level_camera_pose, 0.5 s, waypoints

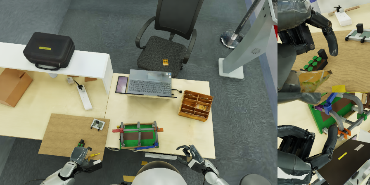R 234 1082 171, -95 30 9, -4 -39 92, 36, tips 26 106 127, 18 148 136, 2 107 74, -19 110 78, -39 109 74. L -290 1222 195, 17 97 18, 4 17 -98, 27, tips 55 -112 115, 58 -146 129, 28 -105 68, 7 -114 72, -12 -119 68. Camera 1320, 1 89 46, 100 -1 0
R558771293405530509496461592036t500500500i500500500m500500500r500500500l500500500 L427805299517597518504517402027t500500500i500500500m500500500r500500500l500500500

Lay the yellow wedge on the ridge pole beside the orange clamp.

R558771293405530509496461592040i500499500 L426819298517597518510516402032
